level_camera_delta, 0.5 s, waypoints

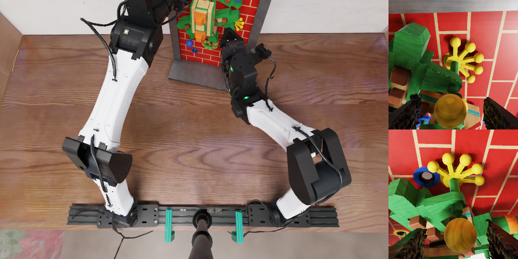R 99 602 513, -11 8 99, 8 99 -7, 51. L -22 393 545, 41 5 91, 5 -100 3, 50. Camera 873, -1 94 34, 100 1 0

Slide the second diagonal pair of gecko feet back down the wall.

R505504501498502499495 L499502501499499499496
